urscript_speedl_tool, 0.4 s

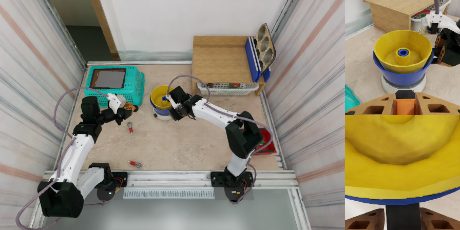R 11 867 489, -26 90 35, 80 -1 60, 25. L -199 738 451, 74 33 58, 62 -1 -78, 14. Camera 960, -1 88 48, 100 1 0

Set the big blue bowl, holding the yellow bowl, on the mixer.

speedl(in_tool([-0.011, 0.006, -0.008, 0.00, -0.01, -0.04]), a=5) # right
rq_move(156) # right
speedl(in_tool([0.000, 0.000, 0.000, 0.00, 0.00, 0.00]), a=5) # left
rq_move(255) # left
